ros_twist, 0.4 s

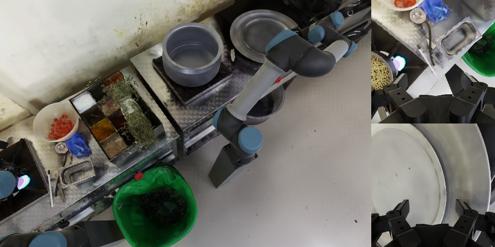R 434 -1111 111, 43 21 -88, -80 -37 -48, 75. L 326 470 320, 1 -2 -100, -66 -75 1, 85. Camera -156 -51 1214, 34 -18 -92, -47 -88 0

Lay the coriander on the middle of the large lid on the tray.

right_twist: {linear: {x: -0.009, y: -0.005, z: 0.044}, angular: {x: 0.00, y: -0.01, z: 0.00}}
right_gripper: {position: 0.085}
left_twist: {linear: {x: 0.000, y: 0.000, z: 0.000}, angular: {x: 0.00, y: 0.00, z: 0.00}}
left_gripper: {position: 0.085}
